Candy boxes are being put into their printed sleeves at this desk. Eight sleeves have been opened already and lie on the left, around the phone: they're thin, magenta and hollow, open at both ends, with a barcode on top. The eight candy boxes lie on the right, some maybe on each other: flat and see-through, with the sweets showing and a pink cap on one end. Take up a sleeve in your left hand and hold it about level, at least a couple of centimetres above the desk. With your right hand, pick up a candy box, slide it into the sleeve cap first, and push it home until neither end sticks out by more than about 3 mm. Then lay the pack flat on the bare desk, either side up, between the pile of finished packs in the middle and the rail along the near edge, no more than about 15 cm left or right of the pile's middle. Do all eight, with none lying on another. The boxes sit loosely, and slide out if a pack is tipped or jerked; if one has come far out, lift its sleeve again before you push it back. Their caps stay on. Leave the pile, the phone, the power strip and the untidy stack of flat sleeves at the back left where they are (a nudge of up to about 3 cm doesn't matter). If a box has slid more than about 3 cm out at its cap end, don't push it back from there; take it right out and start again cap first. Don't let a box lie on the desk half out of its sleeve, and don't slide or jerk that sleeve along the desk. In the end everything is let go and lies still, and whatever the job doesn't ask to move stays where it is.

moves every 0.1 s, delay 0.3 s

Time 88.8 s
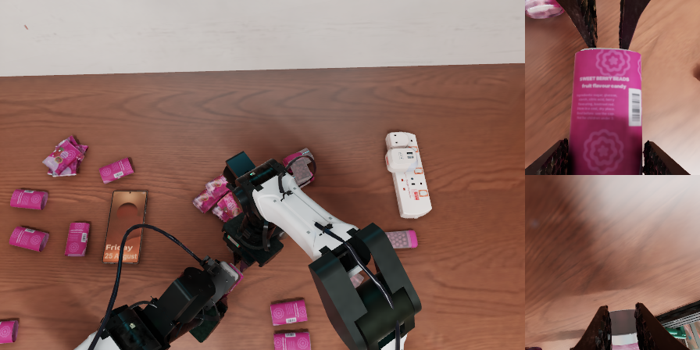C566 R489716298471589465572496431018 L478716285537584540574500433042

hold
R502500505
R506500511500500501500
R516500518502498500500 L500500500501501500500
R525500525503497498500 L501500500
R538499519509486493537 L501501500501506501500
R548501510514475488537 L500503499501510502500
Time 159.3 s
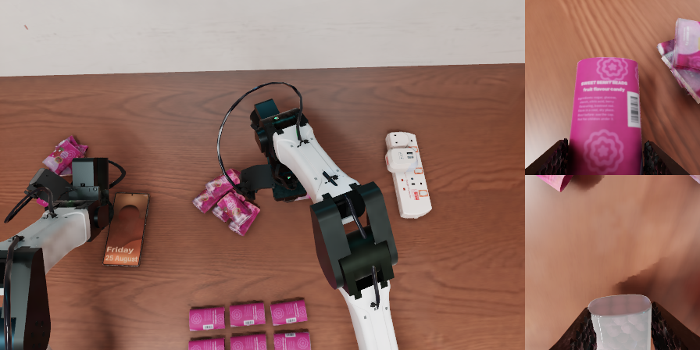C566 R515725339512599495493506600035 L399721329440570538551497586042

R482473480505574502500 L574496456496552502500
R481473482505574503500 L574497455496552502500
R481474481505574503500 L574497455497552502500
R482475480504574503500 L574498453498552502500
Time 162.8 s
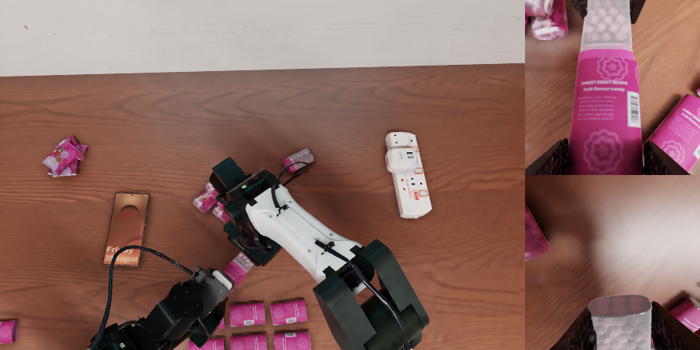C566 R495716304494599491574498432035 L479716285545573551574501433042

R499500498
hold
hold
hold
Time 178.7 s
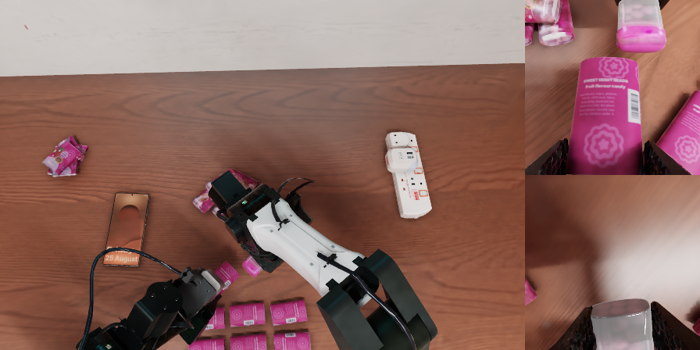C566 R504718305511599505567497426035 L476717287552568552571500429042

R494494507503499500500 L506498497500505498500
R495496506 L505498497500504499500
R497499502 L503499498500503499500
L502499499
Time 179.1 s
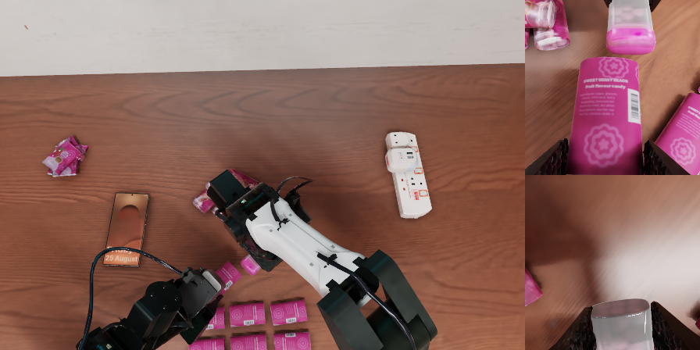C566 R503717306510599506566497425035 L477716287554567551569500428042

hold
hold
hold
hold
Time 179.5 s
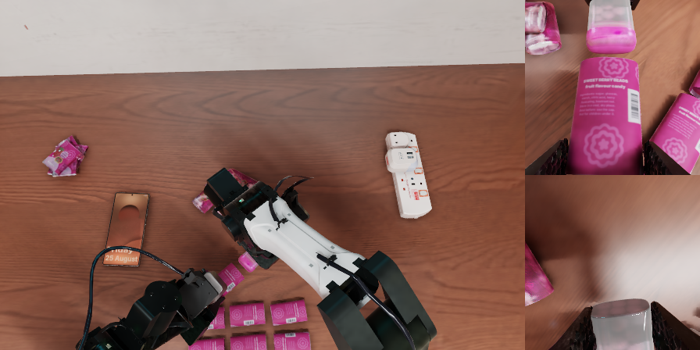C566 R502716307510599508566499425035 L478716286556566549566499425042

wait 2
R497500498
R493500496
R489500494
R488500492
R488500491
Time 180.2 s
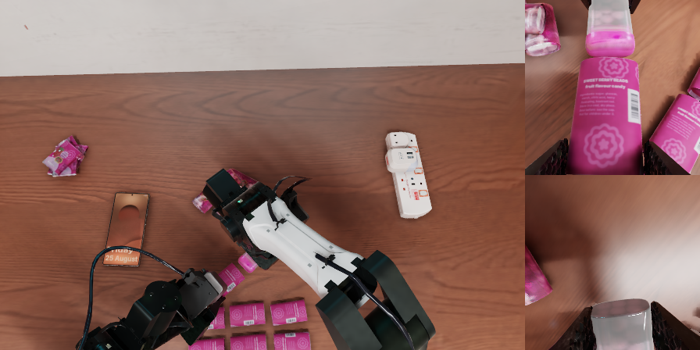C566 R501716307510599508567499425035 L478716286557566549566499425042

R488500491
R492500494
R496500497
R498500499
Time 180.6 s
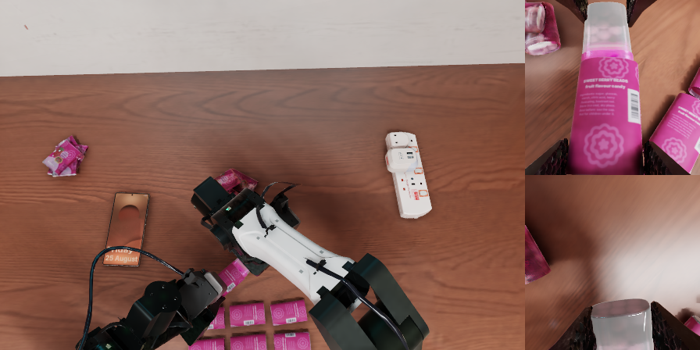C566 R497716304511599508567499426035 L478716286557566549566499425042

R498500499
R498500499
R498500499
R498500499
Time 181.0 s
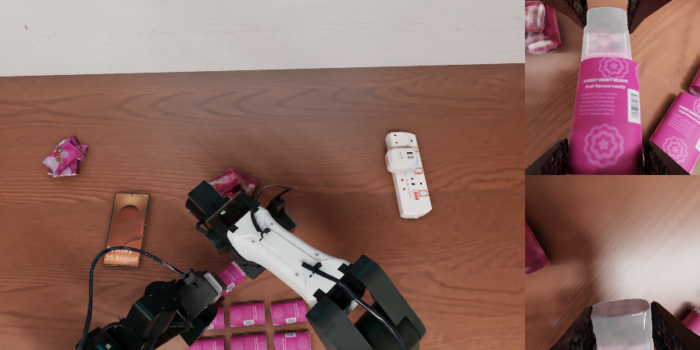C566 R496716303511599508566499425035 L478716286556567549566499425042

R498500499
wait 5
R491500492499501502500
R483501486497503503500
R482501485497504502508
R480501483496503504500
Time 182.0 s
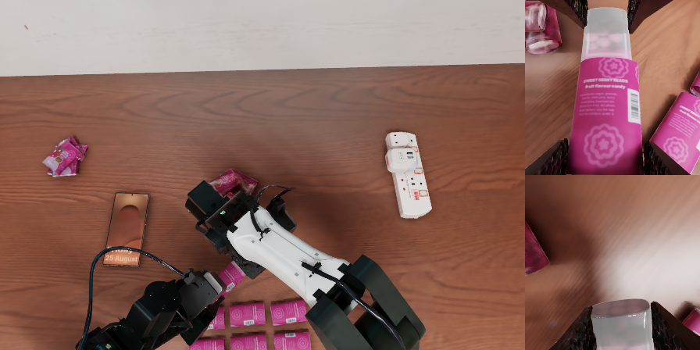C566 R496716303511599509566499425035 L478716286556567549567499425042

R483500486496502504523 L502498500
R497500496499503501523
R519501510500502501512
R539502522
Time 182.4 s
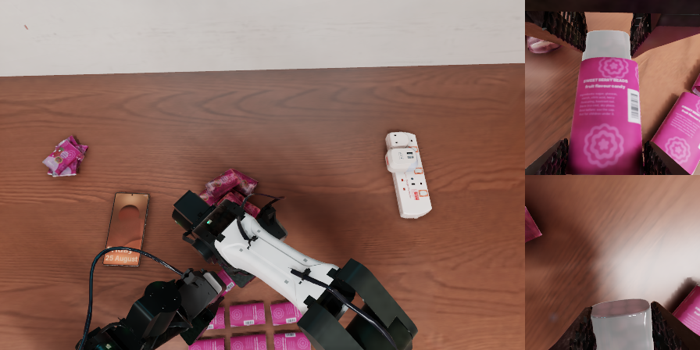C566 R491716299510599506565498424041 L478716286556567549567499426042

R540502519494500507460
R530499511489499515460
R510496502484497525481
R499494498481497530500
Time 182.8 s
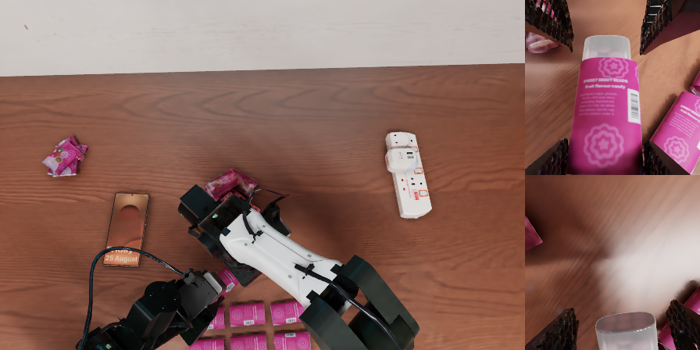C566 R495717302508600503562498422047 L478716286556567549567499425042

R496494496481497530500
R494495496483497529500
R491498494487497524500
R491498493490498519500
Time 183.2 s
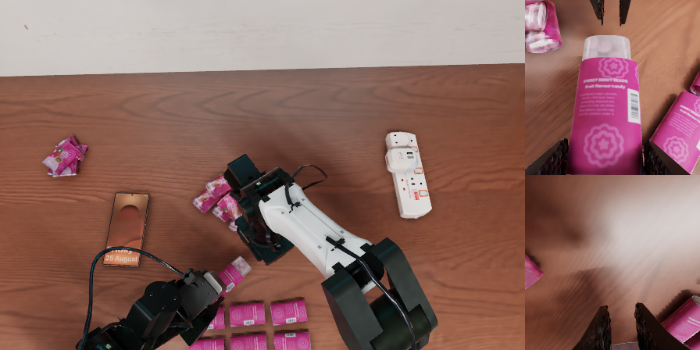C566 R499717305487598487560497420018 L478716286556567549567499425042

R483497484494498512500
R477497476496500506500
R481499475497500503500
R486498478497501501500
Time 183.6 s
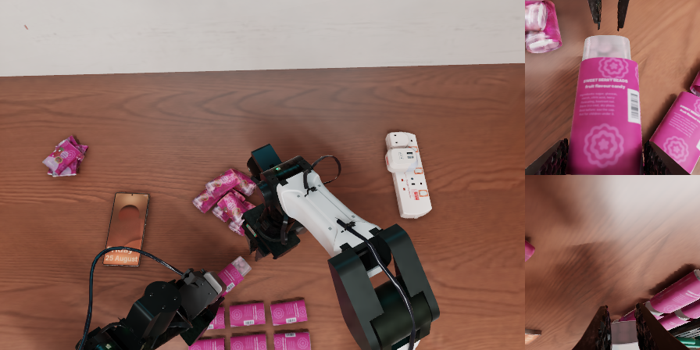C566 R496716303467590473561499421018 L478716286556567549567499425042

R496496491499503500500
R500496499501503498500
R502496500502502499500
R503496501
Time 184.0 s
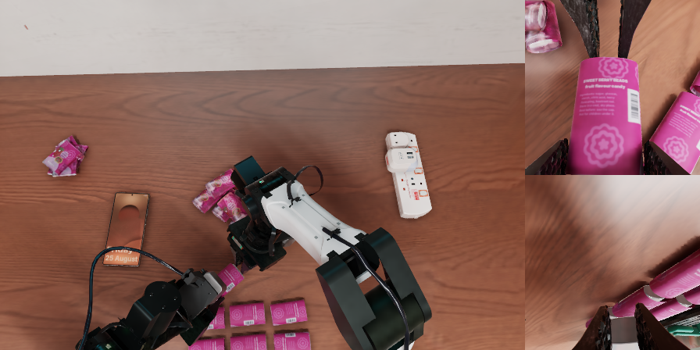C566 R490717297466588468563497423018 L478716286556567549567499425042

R503495501
R503495501
R503495501
R503496501
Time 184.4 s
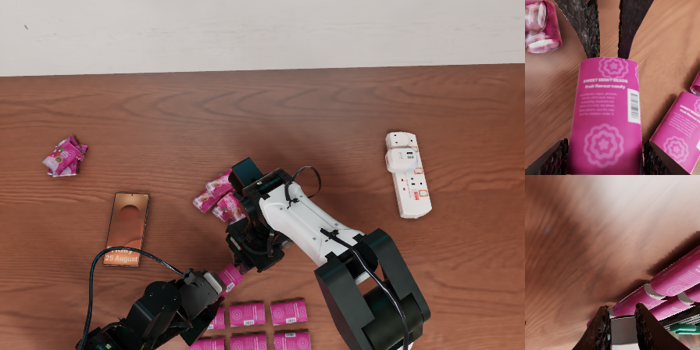C566 R489717297466588468562495422018 L478716286556567549567499425042

R503496501
R503497499
R503499498
R503501498
R502501499
hold
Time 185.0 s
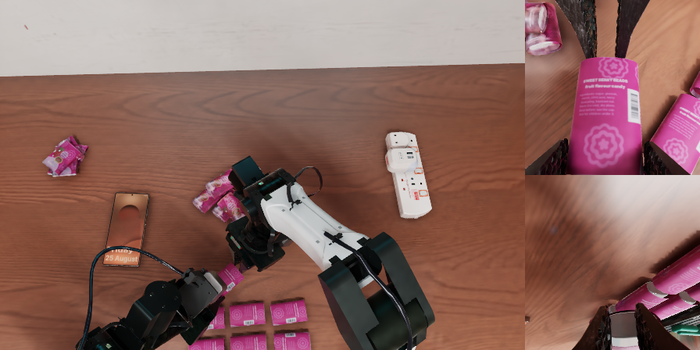C566 R489716297465589470562498422018 L478716286556566549567499425042

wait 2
R505499504
R509497508501499500500
R520497515501499500500 L498499500500501500500
R530498521 L496498500
R546493518501498500540 L487500501501508500500
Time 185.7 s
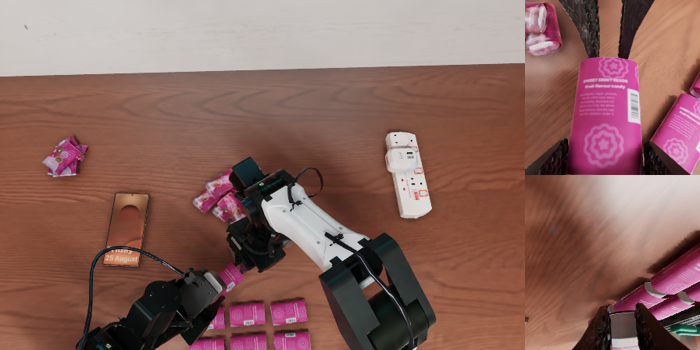C566 R490716297466589470562497421018 L478716286556566549567499425042

R557489511502497501540 L478503502501514501500
R559485510504496501531 L470505503502523502500
R557483510506495502513 L469505501502532501500
R536489507505494502506 L470502500505538499500
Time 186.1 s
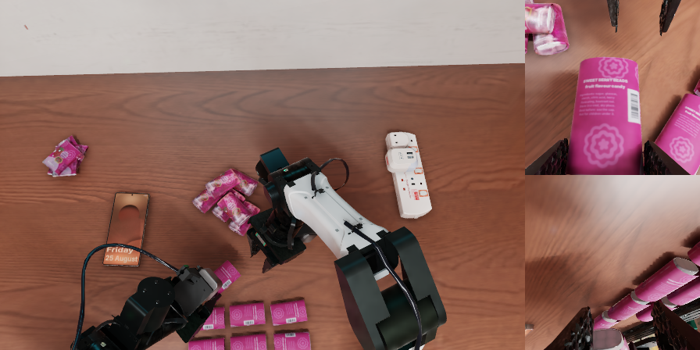C566 R502715300466588468559493419048 L475715288557566549567498426042

R518496505504493501500 L472500499508543497500
R505499503503494501500 L473499498511544495500
R501499502502495500500 L472498502515544493500
R501499502501497500500 L475504504517538494500
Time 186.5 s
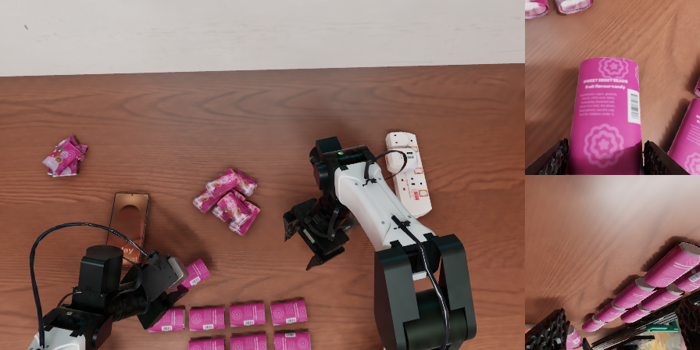C566 R518710303464588470558496418069 L459720290561573532554492416042

R501499502 L478512505518532497500
R500499503 L491519498515522496500
R500499503 L501522491510514495500
R500499504 L505519489504508495500
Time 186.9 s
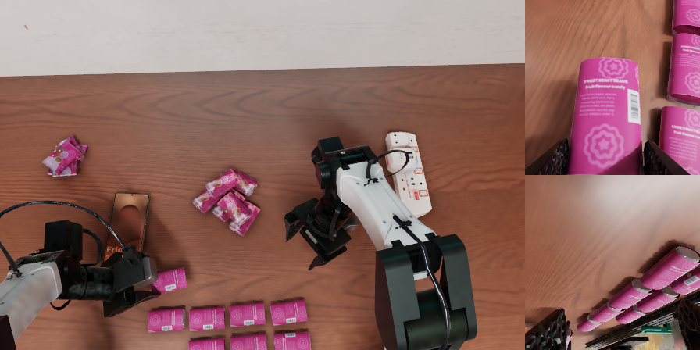C566 R519710303465588469560497420069 L448722290571570509523489403042

R500499503 L506517486500504494500
L506511486498502495500
L506507485497500495500
L505503486496500495500
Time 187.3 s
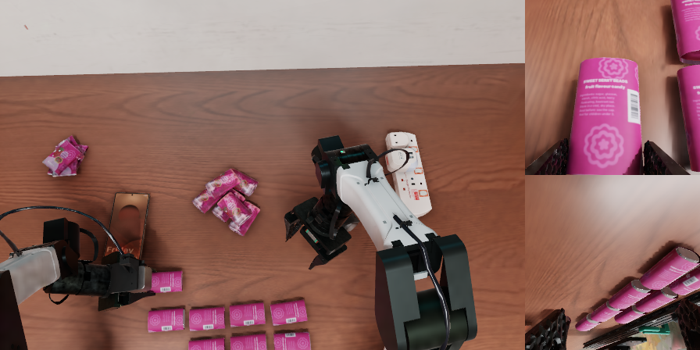C566 R519710303465589470562498421069 L446727292572569506508501400042

L505503486496500495500
L505502488496500496500
L505503488496500496500
L504502490497500496500
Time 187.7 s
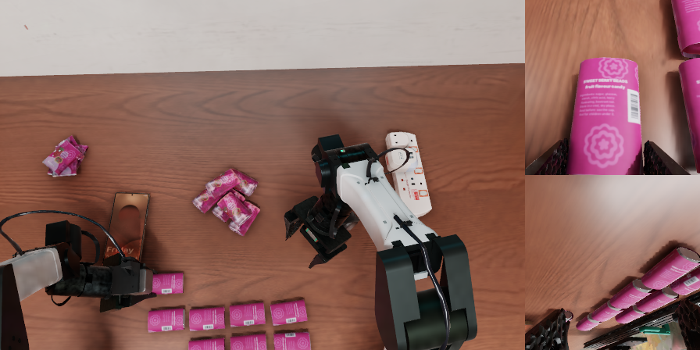C566 R519709304465589470562498421069 L446729291573568506507502400042

L503502493498500497500
L501501496
L500500498
hold
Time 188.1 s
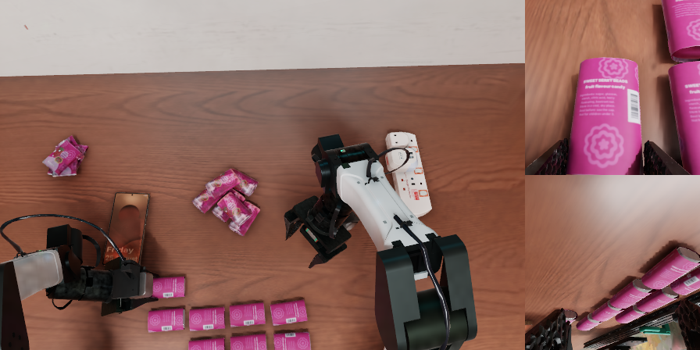C566 R519709304465589470562498421069 L447729289575566505507500400042

hold
hold
hold
hold
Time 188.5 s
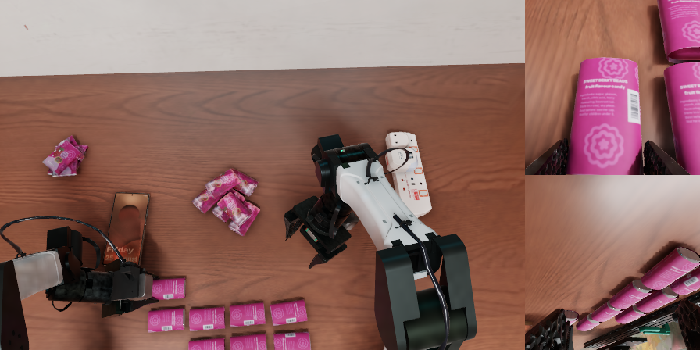C566 R519710304465589470562498421069 L447730289575565505507500400042

L500500500499500500514
L500500500500500501510
L499494506502500501500
L498488512504500501500
L497478512504499502500
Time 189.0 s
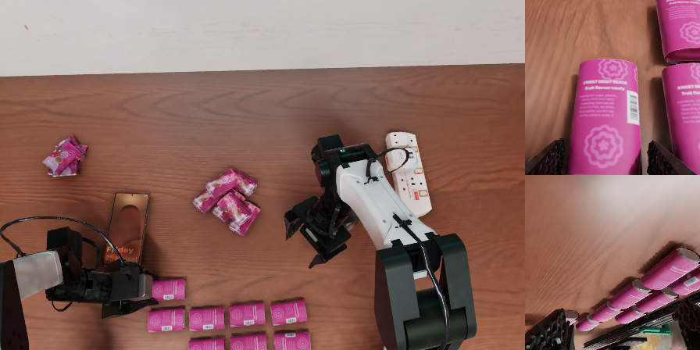C566 R519710304465589470562498421069 L448730288576565504507499400050

L496470515506499502500
L488462525506491502518
L480460534503483502518
L468460548503473501509
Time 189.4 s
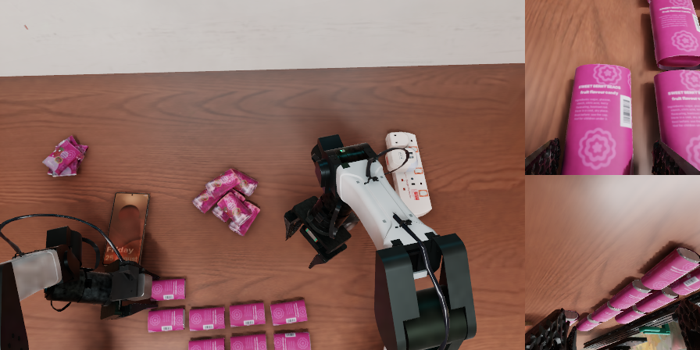C566 R519710304465589470562498421069 L448728287576565502507496400052

L461460558502467501500
L460467555499465499500
L462473549496465498500
L476481530495475498500
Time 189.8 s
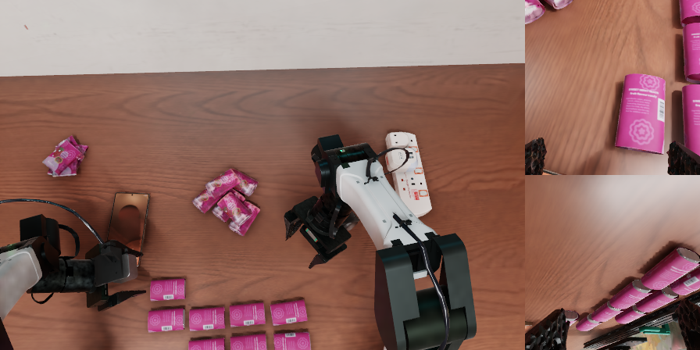C566 R519710304465589470562498421069 L440717297573566518524500403069

L487485517496485498500
L493487511500493500500
L493488511502496502500
L494487511504497503500
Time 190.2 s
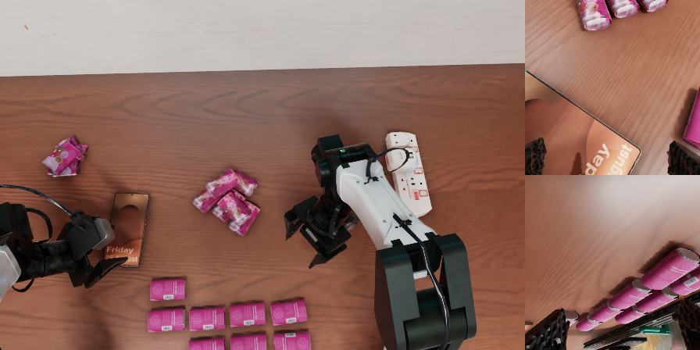C566 R519710304465589470562498421069 L431712308566566536551495414069

L494488511504498503500
L495490508503498503500
L497495506502499502500
L498498502
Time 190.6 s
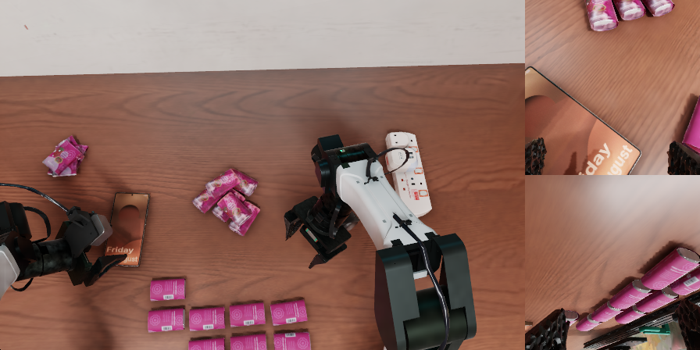C566 R519710304465589470562498421069 L430711309565566538555494417069

hold
hold
hold
hold
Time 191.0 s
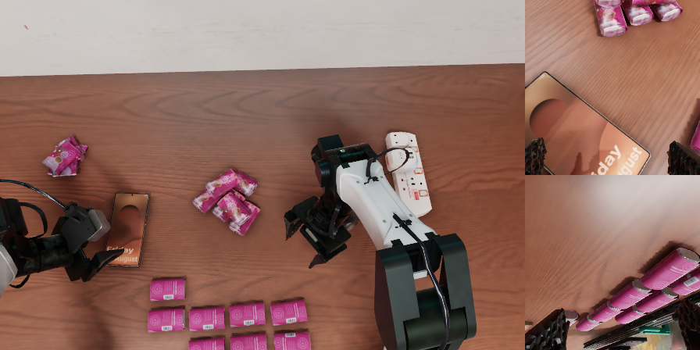C566 R519710304465589470562498421069 L429709310564566540556496417069

hold
hold
hold
hold
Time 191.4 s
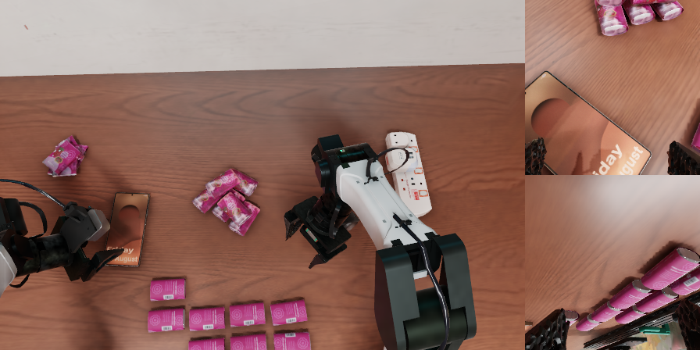C566 R519710304465589470562498421069 L429709311563566540556496417069

hold
hold
hold
hold
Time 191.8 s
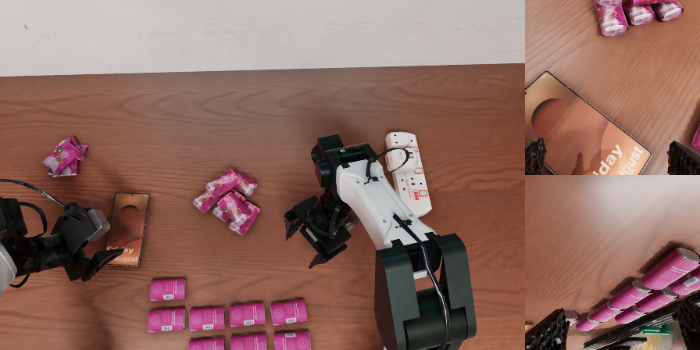C566 R519710304465589470562498421069 L429709311563566540556496417069

hold
hold
hold
hold
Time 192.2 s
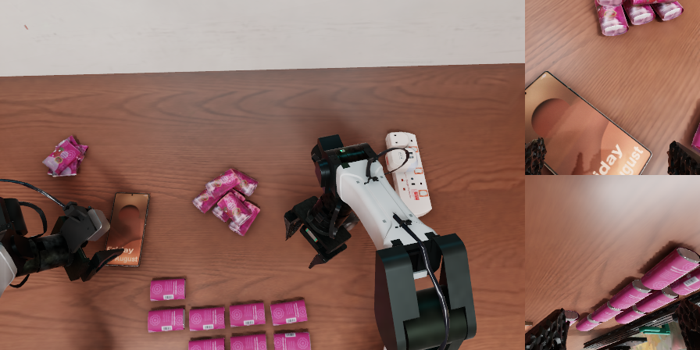C566 R519710304465589470562498421069 L429709311563566540556496417069

done
